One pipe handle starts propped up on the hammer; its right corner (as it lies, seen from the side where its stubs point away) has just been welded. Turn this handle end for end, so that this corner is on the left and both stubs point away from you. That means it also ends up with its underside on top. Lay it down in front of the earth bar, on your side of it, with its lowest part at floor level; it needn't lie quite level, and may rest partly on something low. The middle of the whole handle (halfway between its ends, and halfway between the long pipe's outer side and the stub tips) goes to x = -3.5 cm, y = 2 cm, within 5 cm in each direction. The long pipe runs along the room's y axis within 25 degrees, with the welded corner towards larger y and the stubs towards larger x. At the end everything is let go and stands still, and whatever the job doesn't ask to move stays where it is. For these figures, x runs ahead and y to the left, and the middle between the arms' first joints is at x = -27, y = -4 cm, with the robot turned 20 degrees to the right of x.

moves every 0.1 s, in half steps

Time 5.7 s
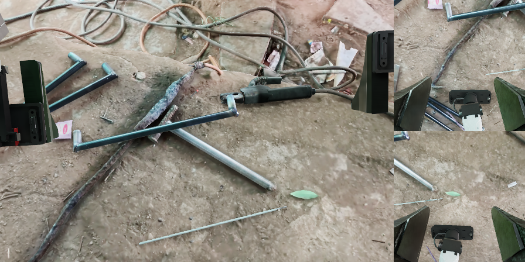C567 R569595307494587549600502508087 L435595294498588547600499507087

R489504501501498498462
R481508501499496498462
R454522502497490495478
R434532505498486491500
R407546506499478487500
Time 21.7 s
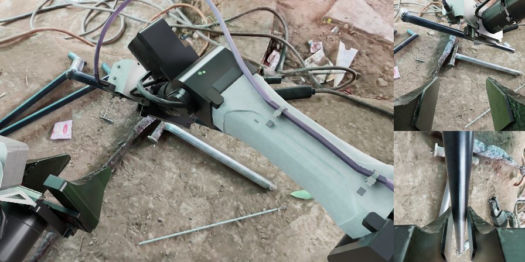C567 R488629318462586533530478593019 L460594282534524591594488468064

R477344494518512598490 L541476501525524498500
R476330488524506604490 L546476498525528498500
R476320481527502609490 L546476498524530496500
R482322468531494610490 L548474498521530497500
R487322457533488608490 L552474497521532497500
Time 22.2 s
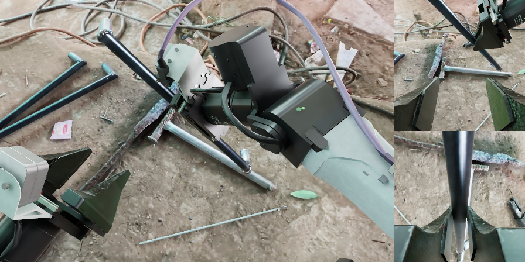C567 R495617309432564536545498589019 L469592282551512585586492450064

R490330444536480605490 L557476496519534497500
R493334432541474602490 L555478496519534497500
R494346428544470592490 L557478496518534496500
R497354425548468583490 L559480497515534498500
R495366433549468571490 L560482501511534497500
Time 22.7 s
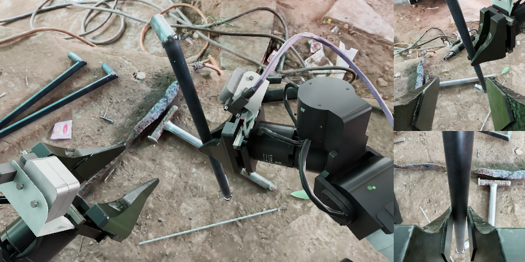C567 R501610294411531532538516591019 L480589280570503571571499430064

R497376439550470561490 L559488505507532496500
R495386455549476550490 L559496511503530497500
R494392467547480541490 L563496513501530496500
R492398481545486535490 L563496519501528498500
R492402490544490530490 L561496527501524498500
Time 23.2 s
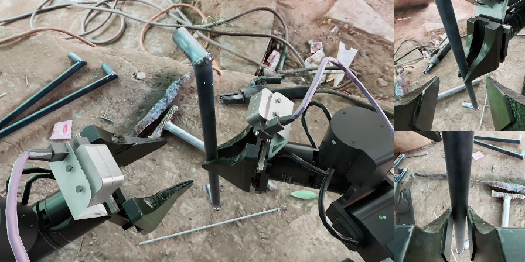C567 R502607287405516525528517595019 L493589281585501553553499415064

R493408496541492525490 L558494530501522498500
R495412497541494525490 L558488530502522499500
R494412498539496523490 L549480525505518497500
R494414498539496523490 L542470520507516496500
R494418500539496523490 L524466512509508496500
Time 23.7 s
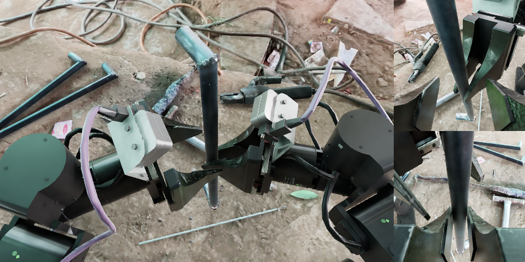C567 R501605286404513524526516595019 L503593286591504542542495409064

R493426502536496520490 L513464506509504496500
R494440509531498516490 L506466502509502496500
R494452509526500513490 L503472503505500497500
R496460507522500510490 L503478503
R497468505518500509490 L503478505
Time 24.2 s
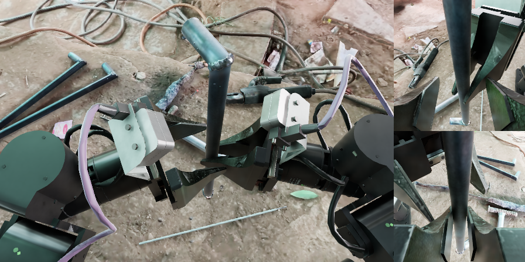C567 R501598286403505523524507597019 L505590286592502539539498408064

R497474505515500506490 L503484505
R499482504509500504490 L500492506
R499490504 L500500506
R499496502 L499502504
hold
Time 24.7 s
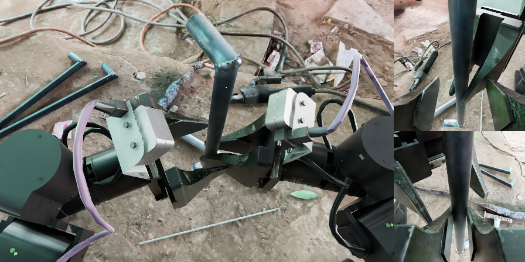C567 R501595286403501523523503597019 L505588286592501538538499408064

hold
L499502504
L499502504
hold
L499500502500498500460
L499500502500498500460
L496502509502496501460
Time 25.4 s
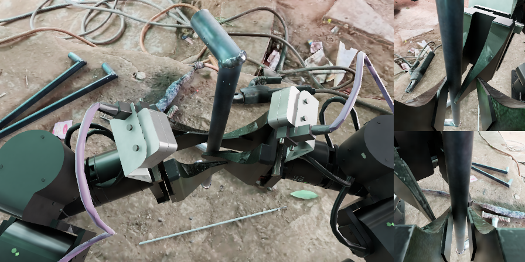C567 R501595287403501525525503597019 L506588285593501536536498407038

R495502495 L493502511502494501462
R497500497 L493502511502494501462
R497502497 L494500509502494501462
R497502497 L493502511
R497500497 L493502511
R497500497 L495502511
R497500497 L493502511
R497502497 L493502511
R497502497 L493502511
R497500497 L493502511
R497500497 L493502511
R497500497 L494502509
R497500497 L496502509
R497500497 L496502509
R497500497 L496502509
R497502497 L496502509
R497500497500496500490 L496500509500498500516
R497500497500492500490 L496498509500502500516
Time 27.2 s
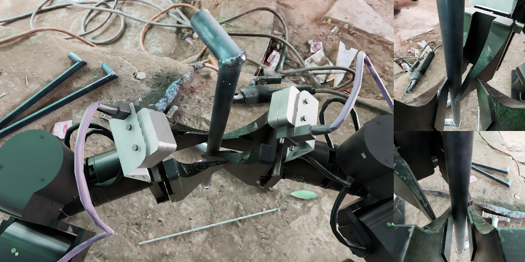C567 R501595287403501524524503597019 L506588285593501537537498407045

R495500495500484500490 L496492507502510501515
R497500497500478500490 L501484496502522501500
R499500496500474500490 L504478491504528499500
R498496491500470500490 L504474485504530499500
R497492487500476500490 L506480479506526500500
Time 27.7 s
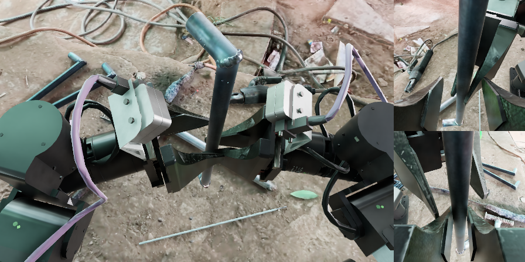C567 R501597288401501516516503599019 L505588289595502531531495405053

R498486485500482500490 L506478477509520498500
R501488488500488500490 L506484477507516498500
R502490492500492500490 L505488481507514498500
R501490496500494500490 L505488483507512498500
R502490499 L504488485506510500500
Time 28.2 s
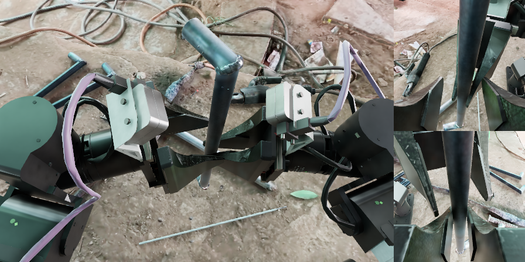C567 R501596287401500510510502599019 L505587288596501527527496404053

R502492501 L504490486504508499500
R501496502 L503494490502506501500
L502500492
R501506504 L502502494
R501506504494504498490 L501504496
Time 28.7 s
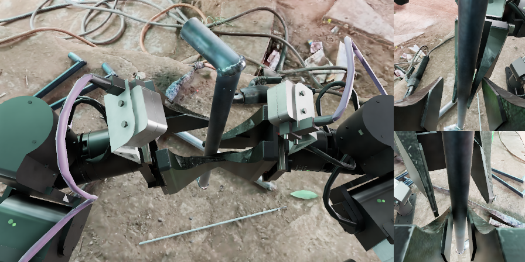C567 R500594286400499507507501600019 L505585287597500525525499403053

R501506504494504498490 L501504498
R501506504 L501504498
R500506506 L501504498
R500506506 L501504498
R501504504 L501504498
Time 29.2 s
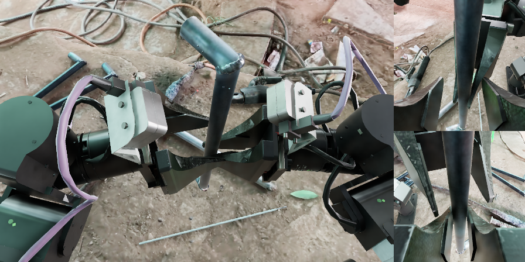C567 R500595285400500507507503600019 L505585287597500525525500403053

R501504504 L501504498
R501502504 L501504498
R501500504 L501504498
R501500504
hold
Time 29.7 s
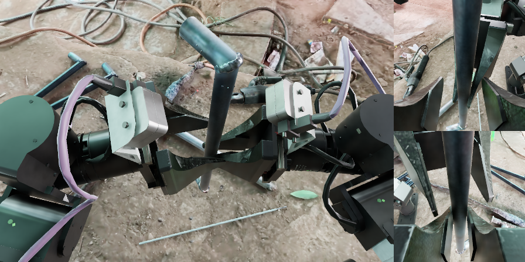C567 R500595285400500507507504600019 L505586287597501525525499403053

R501500504
hold
hold
hold
hold
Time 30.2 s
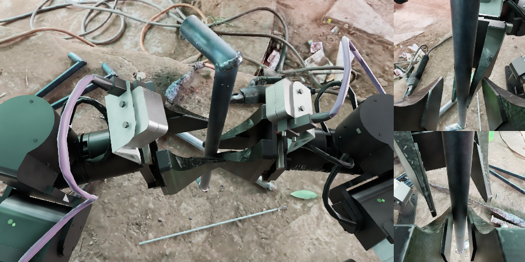C567 R501595286400500508508504600019 L505586287597501525525498403053

L500500500500502500460
L500500500500502500460
L499498502501500498462
R497496495 L496498499502502499482
R498496493 L499498498502502499482
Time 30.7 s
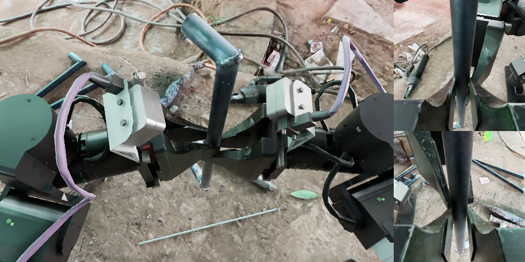C567 R501596287400501509509504600019 L505586287597501525525498403018

R497496495 L499498498502502499482
R497498495
R499496496 L499498498
R499496496
R497496495
R497498495
R499496496
R501498498
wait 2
R499498496
